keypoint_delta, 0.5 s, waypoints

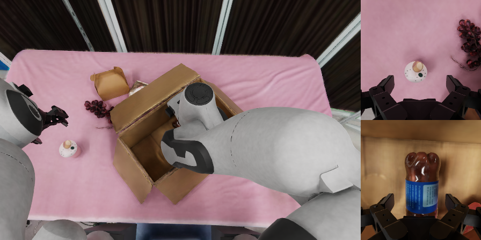R 36 800 255, -3 100 2, 75 2 66, 85. L -406 683 218, -2 100 1, 77 1 64, 85. Camera 855, 1 93 36, 100 -1 0

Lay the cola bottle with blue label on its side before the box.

R499515503500502507502498504 L500496499502500493508500500
